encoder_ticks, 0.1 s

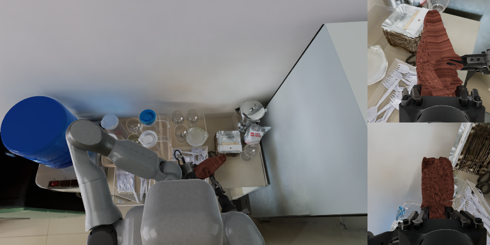R joints 35 -64 -143 134 90 8 -34, 238 -178 148, 93 35 -9, 0 -26 -96, 31. L joints 133 77 -89 -130 -124 17 -38, 249 -133 123, 18 -51 -84, -94 -35 2, 64. Camera 34 -48 1280, 39 -2 -92, -6 -100 -1
2445,1319,425,3577,3073,2134,1664,31,3560,2921,1031,574,639,2243,1615,64

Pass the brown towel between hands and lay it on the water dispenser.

2443,1320,427,3577,3076,2126,1657,58,3560,2918,1031,581,640,2243,1610,24
